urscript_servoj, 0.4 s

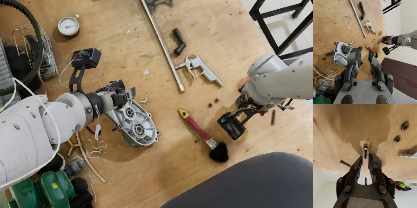R joints 13 -32 -48 -104 -55 -36 33, 317 -318 14, -1 0 -100, 97 26 -1, 16. L joints -32 -82 66 -89 -73 -26 -6, 451 -22 181, 16 -72 -68, -43 -67 61, 16. Camera 194 28 1017, 23 -11 -97, -44 -90 0
servoj([0.2215, -0.5551, -0.8462, -1.8137, -0.9641, -0.6249, 0.5773]) # right
rq_move(220) # right
servoj([-0.5548, -1.4329, 1.1536, -1.5617, -1.2807, -0.4521, -0.0966]) # left
rq_move(220) # left

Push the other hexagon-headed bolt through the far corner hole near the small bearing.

servoj([0.2135, -0.5604, -0.8466, -1.8063, -0.9680, -0.6192, 0.5721]) # right
rq_move(255) # right
rq_move(222) # left
